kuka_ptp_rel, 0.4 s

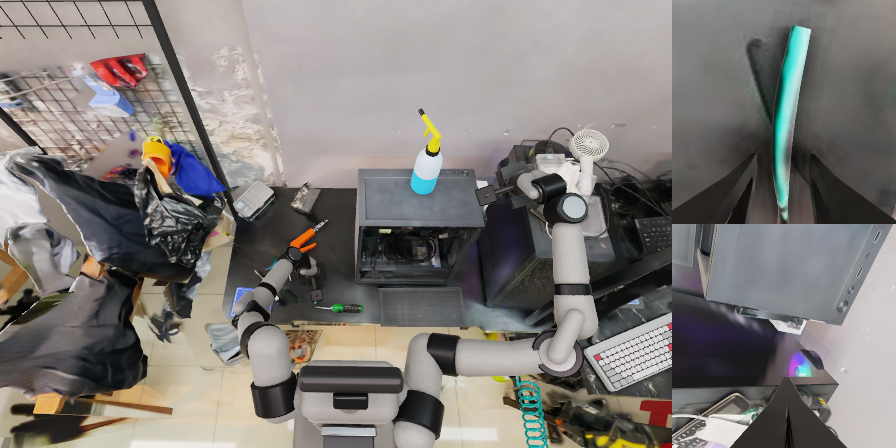R joints 11 114 53 -94 30 -19 -84, 490 -400 573, 42 7 -90, 85 32 42, 0. L joints -28 20 -39 -64 -79 -50 -57, 450 127 15, -1 0 -100, -23 97 1, 35. Camera -107 11 1437, 50 2 -87, 2 -100 -2

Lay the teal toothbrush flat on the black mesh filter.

L: PTP_REL {A1 0.53, A2 0.37, A3 0.24, A4 -0.93, A5 -0.28, A6 0.14, A7 0.21}
L: GRIP(0.0)
